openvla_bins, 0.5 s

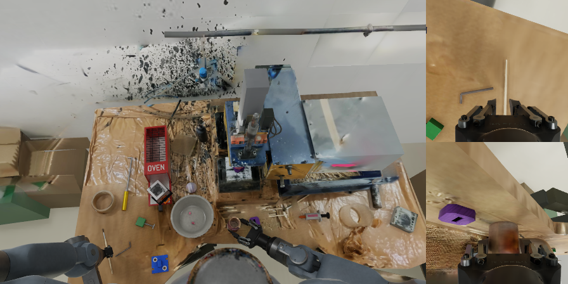R 82 331 1136, -73 -23 65, -57 72 -39, 52. L -398 423 1075, -7 32 94, -93 32 -18, 23. Camera 1187, 1 -47 -88

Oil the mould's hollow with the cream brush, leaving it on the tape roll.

128 128 128 128 128 128 25 124 131 128 128 128 128 55
